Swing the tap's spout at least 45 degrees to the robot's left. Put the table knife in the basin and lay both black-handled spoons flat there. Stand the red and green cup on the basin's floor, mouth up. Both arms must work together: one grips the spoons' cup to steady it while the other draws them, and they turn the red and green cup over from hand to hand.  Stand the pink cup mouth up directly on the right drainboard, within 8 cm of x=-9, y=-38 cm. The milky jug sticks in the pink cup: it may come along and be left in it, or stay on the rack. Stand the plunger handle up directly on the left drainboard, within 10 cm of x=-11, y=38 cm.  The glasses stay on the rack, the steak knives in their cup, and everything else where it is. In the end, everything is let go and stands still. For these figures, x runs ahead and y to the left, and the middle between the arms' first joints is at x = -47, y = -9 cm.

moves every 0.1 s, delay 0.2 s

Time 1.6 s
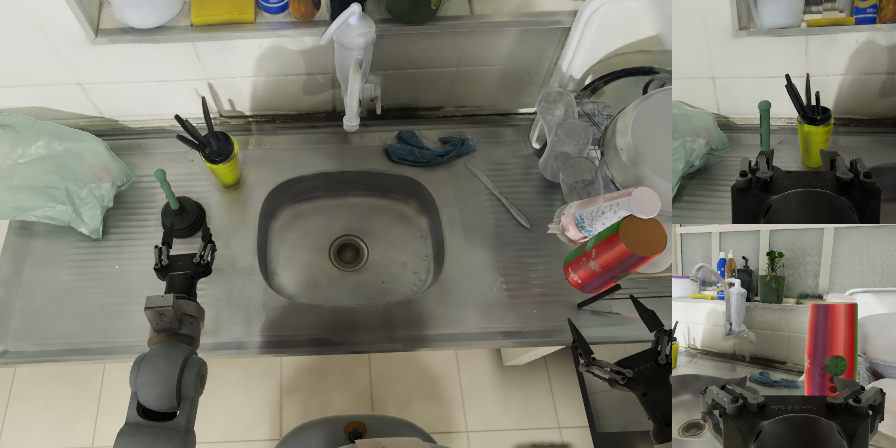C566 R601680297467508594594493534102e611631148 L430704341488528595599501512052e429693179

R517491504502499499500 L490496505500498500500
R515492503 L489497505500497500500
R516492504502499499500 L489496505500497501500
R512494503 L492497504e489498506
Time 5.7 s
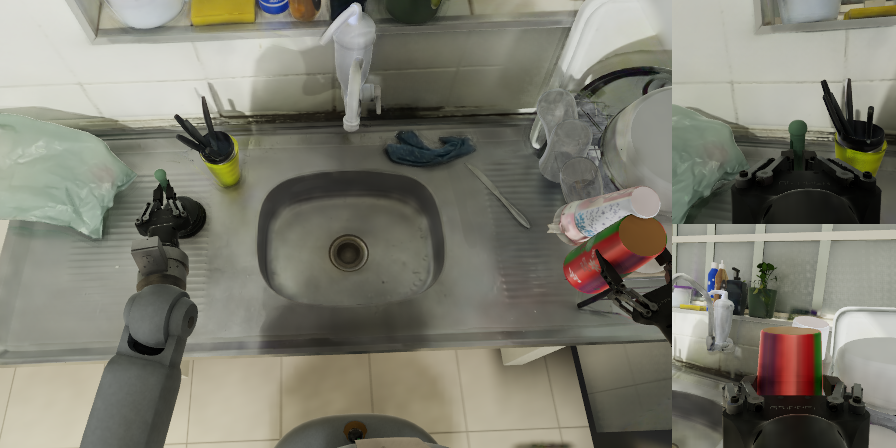C566 R606673318463504593592490537073e628642162 L417705361480528594598503520011e414695201

R500497496503500500490 L491482488e484486489
R499494496503500500490 L488482484e480482484
R498490497 L484485477
R497487498 L481489471
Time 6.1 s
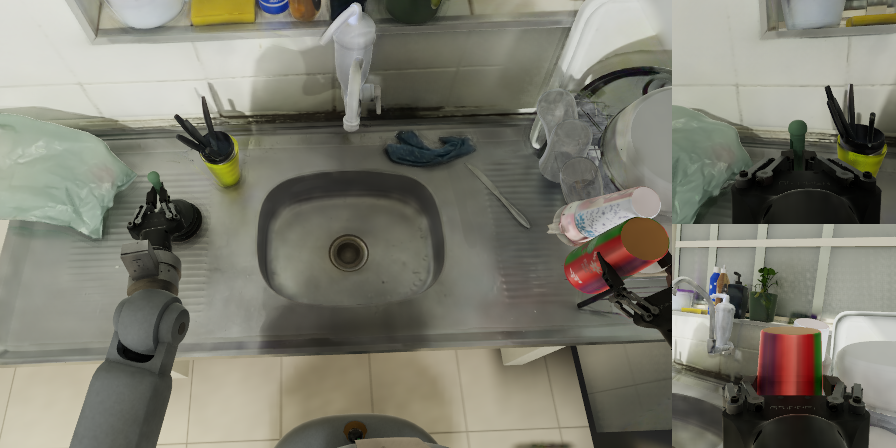C566 R607672316463500593592488537073e627643162 L414701357480528594598503520011e411691196

R498489499 L486493479
R498490499 L486493479
R499489499 L484494474e493477469
R499488499 L480496471e495475467
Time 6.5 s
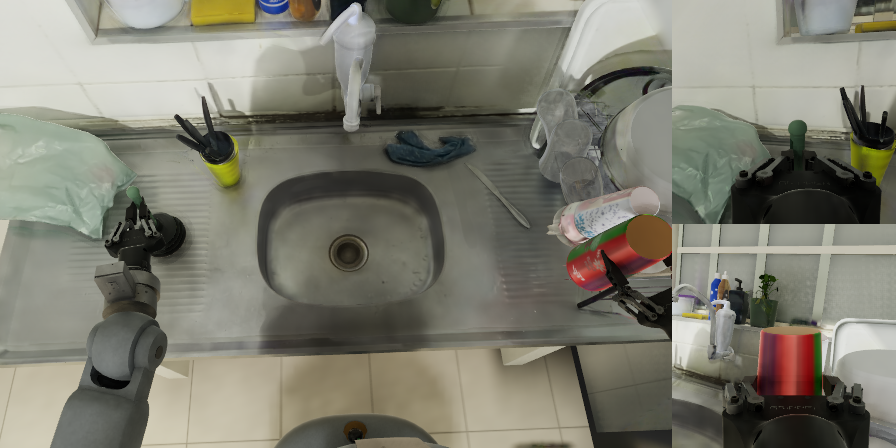C566 R606669316463500593592488537073e626642160 L408698347480528594598503520011e408684186

R499488498 L481495472
R498487497 L481495470
R498487497 L481497470
R498486497 L481498471
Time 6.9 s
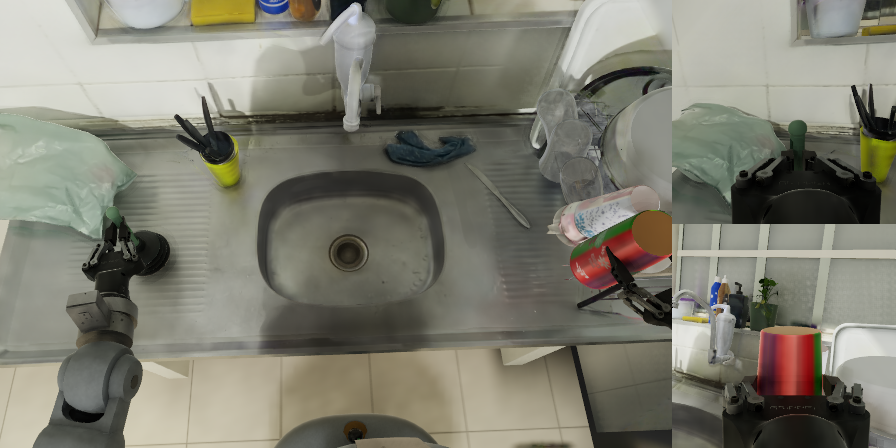C566 R606664315463500593592488537073e625641159 L401698335480528594598503520011e408675173

R499485497 L480498470
R499486497 L482499473
R498485496e493501495 L483500475
R498485496e493501494 L485501478
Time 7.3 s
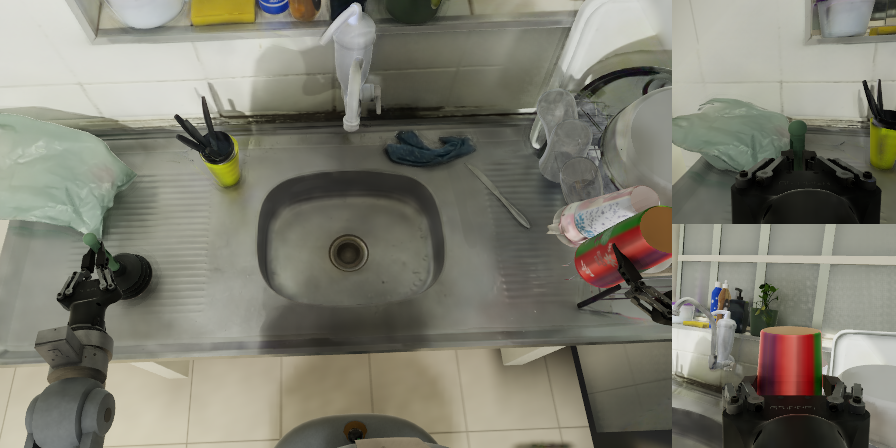C566 R605659315463500593592488537073e623640157 L394698324480528594598503520011e412668162

R499485497 L485503480
R499490498 L489502487
R499491497 L491502489
R499491497 L493502490
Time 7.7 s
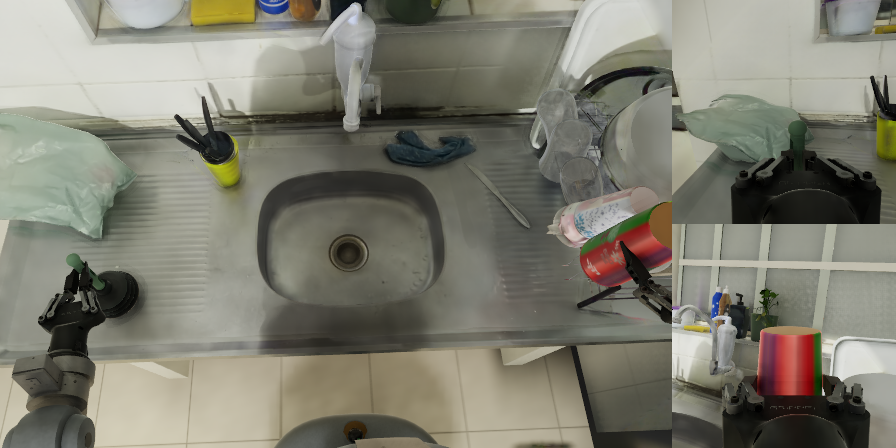C566 R605654313463500593592488537073e621639156 L389699316480528594598503520011e416663156

R499491498 L492503491
R499493498 L494501493
R499494498 L494500493
R500496498 L496500495
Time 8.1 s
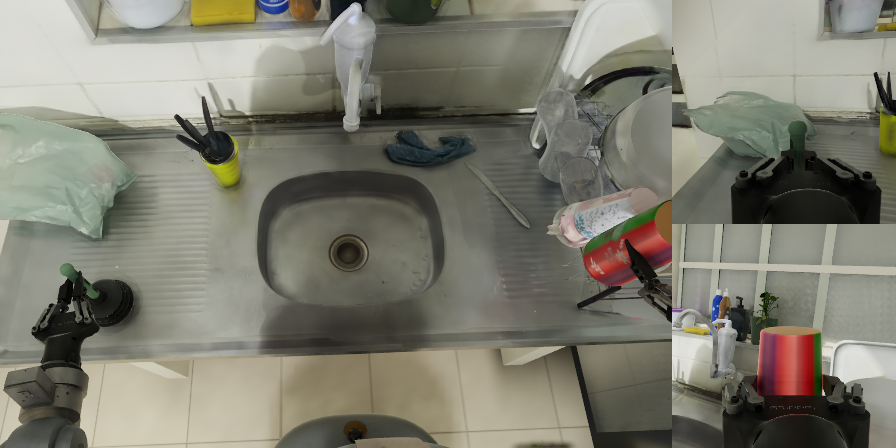C566 R605651313463500593592488537073e620639155 L387700313480528594598503520011e417661153

R500496499 L495501495
R500495498 L495501495
R499495498 L495501494
R499497499 L497499497
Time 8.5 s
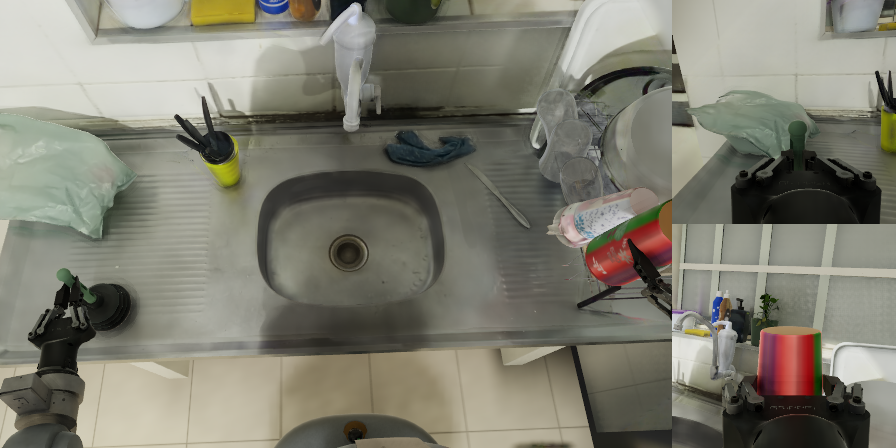C566 R605649312463500593592488537073e620638154 L386701311480528594598503520011e418660152

L498499499
L498498500
L498498500
L499498500
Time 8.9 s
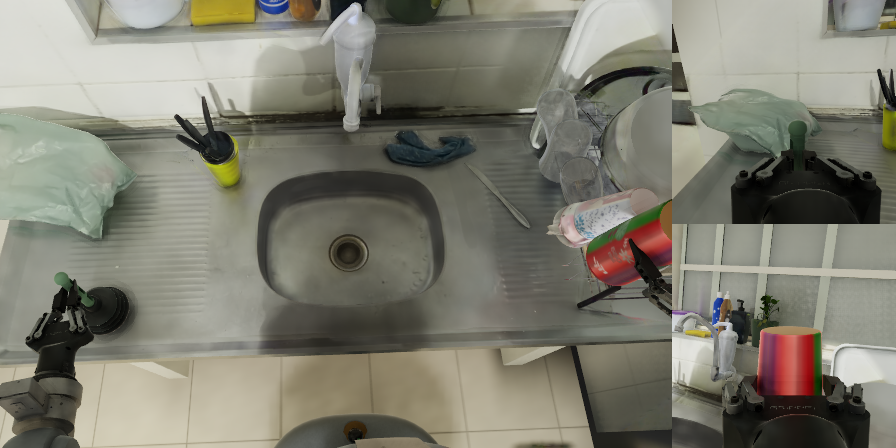C566 R604649312463499593592488537073e619638154 L385701310479528594598503520011e419659152

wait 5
R496500500501499501490 L500502500
R492500500501498502490 L500505500
R482500500502496505490 L500510500
R474499501502495507490 L500512500
R466500501502493509490 L500511500
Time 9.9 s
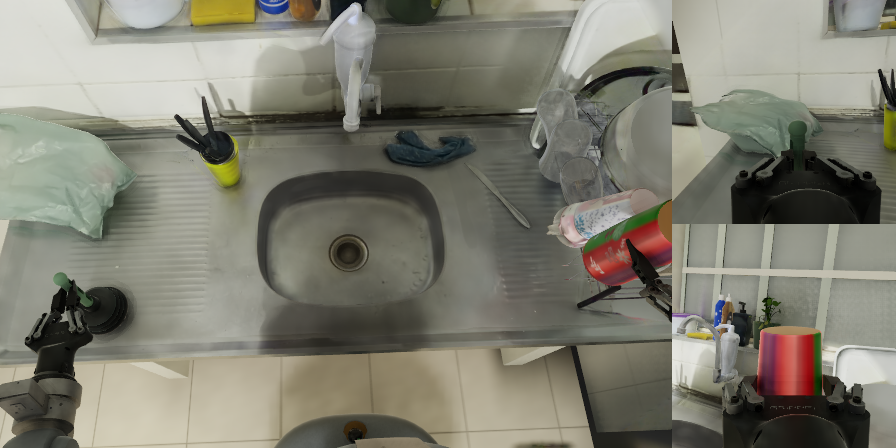C566 R602648312461497592592490539073e620639155 L385702310479527594598504520011e419660152

R462499501503492510490 L500508500
R475500501502495506490 L501505500
R475500501502495507490 L501502501
R468499501503494509490
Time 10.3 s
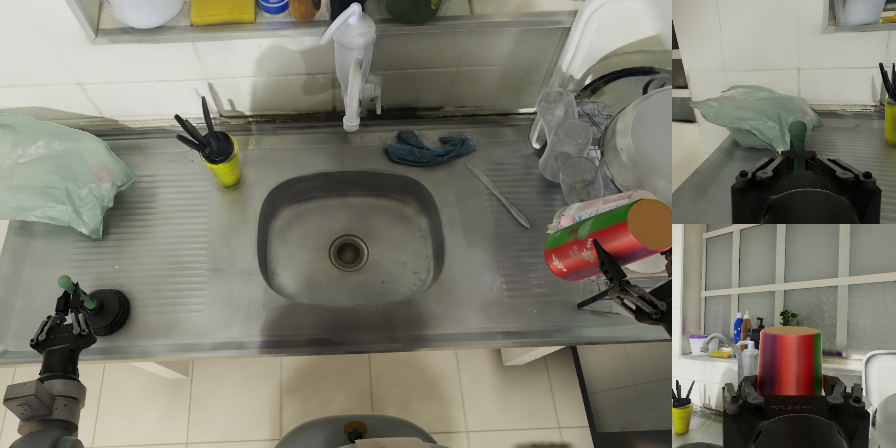C566 R589648312454488588588500547073e623642158 L385705310479527594598504520011e419661152

R475500501502495506490
R477502502500496506490 L500501500500500500540
R474504505499497509490 L500500500500500500540
R469508507497497511490 L500500500500500500531
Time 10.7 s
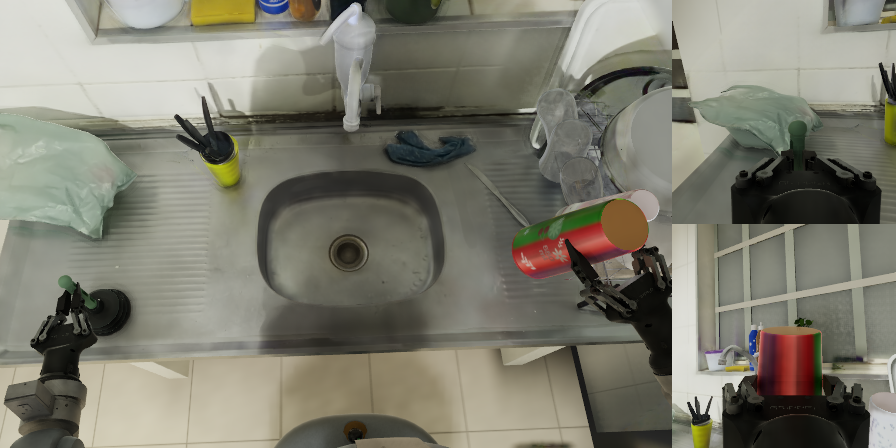C566 R581648313451483585586506551073e626644161 L385705310479527594598504520019e419661152

R471511509495498511490 L500499500500500500512
R473513510494499511490e509516516 L500493500
R474514510493500511490e507518517 L500488501
R475514511493500511490 L501476502
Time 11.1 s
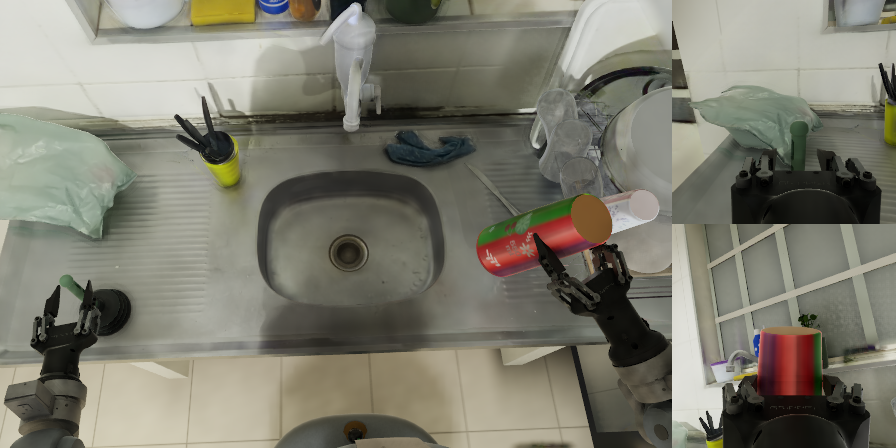C566 R570653316452480586583523551073e630649167 L385705310479527594598503520050e419660152

R475514511493499511490 L502468503500501499500
R476514511493500510490 L511464506500501497508
R476514511493500510490 L519466508500501495508
R483507506496499507490 L517478506501501496506
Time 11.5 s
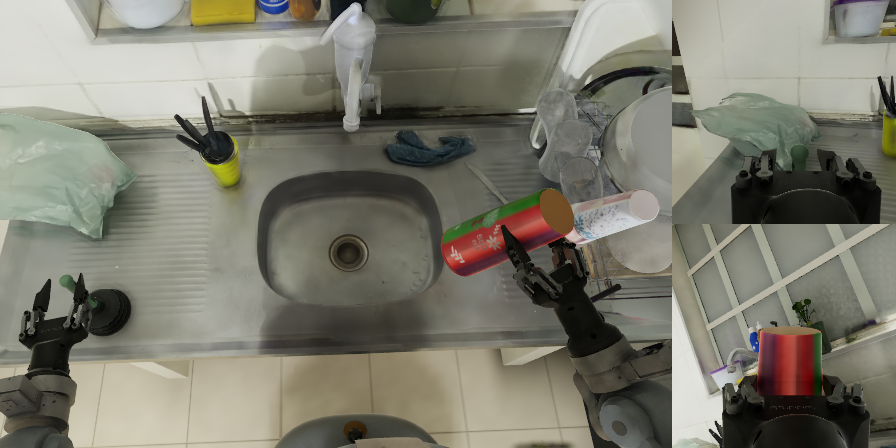C566 R562659321457483589579540546073e633656174 L386695311480529594598501521052e418659151

R486506506496499506490 L522487507501502494508
R485511508495500506490 L529493509500501490507
R484510507496500506490 L531492510501501491505
R486509507496501507490 L533494510501502491507
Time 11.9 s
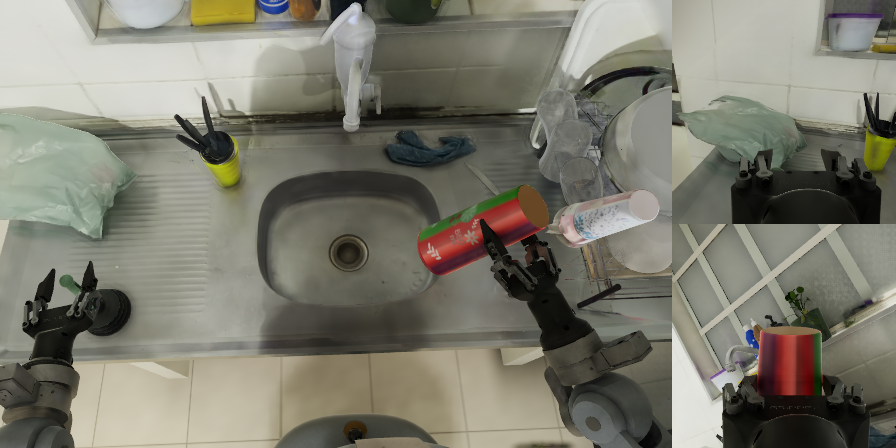C566 R555663324458485590574551543073e632663179 L395689314484531594598491520063e418660152

R486510508495501507490 L535498509500502489506
R484511508495500507490 L538498510500502488505
R490506505497500504490 L524498506501501493500
R492506505497500504490 L523498506501501493507
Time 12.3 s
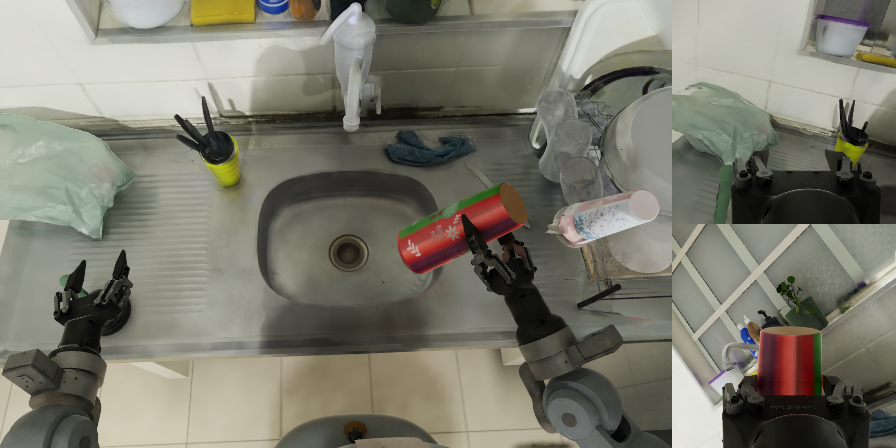C566 R550667327461487591569561539073e629671183 L408688318490532594595476518070e418665155

R489508507496500506490 L529499508500501490506
R487510509496501507490 L538497510500502488500
R492506506498500504490 L523498506500501493500
R493505505497500505490 L523498506500501493506e495504507
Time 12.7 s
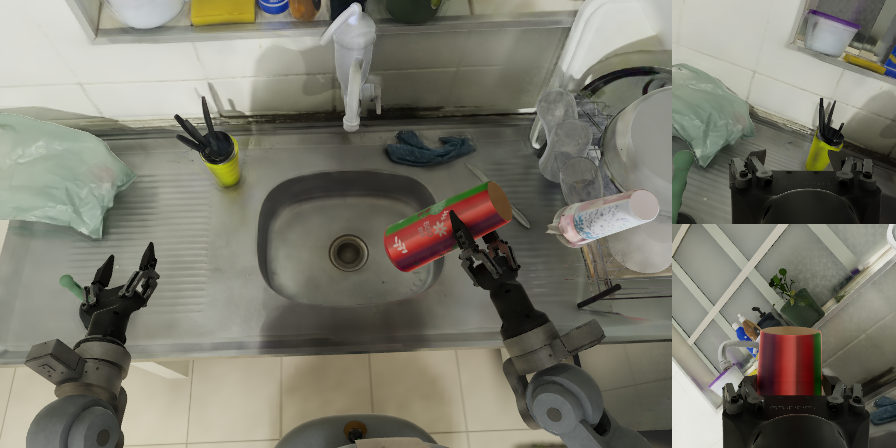C566 R546669330463489592565568535073e626677185 L419687321496533594592464516076e418669158

R492507507496501506490e486515503 L530499508500501489506e494507510
R490508508496501507490 L539497510501502488500
R492508508496501508490 L538498508501501488500
R493508509495502508490 L538498507501501487500
